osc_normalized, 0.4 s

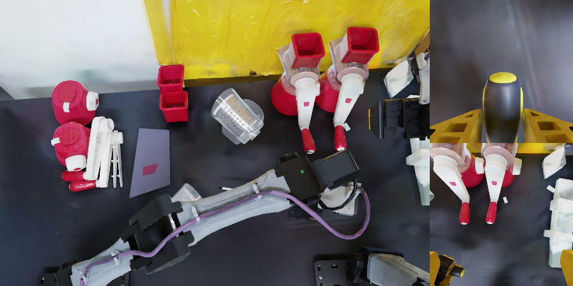R 267 -334 318, 46 4 -89, 5 -100 -1, 93. L 160 -202 95, -1 -31 -95, -98 20 -6, 27. Camera 9 15 969, 32 -1 -95, -4 -100 0

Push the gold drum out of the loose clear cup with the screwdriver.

[-0.017, 0.050, -0.011, -0.020, -0.006, 0.065, -1.00, 0.162, 0.101, 0.224, -0.136, -0.040, 0.159, 1.00]
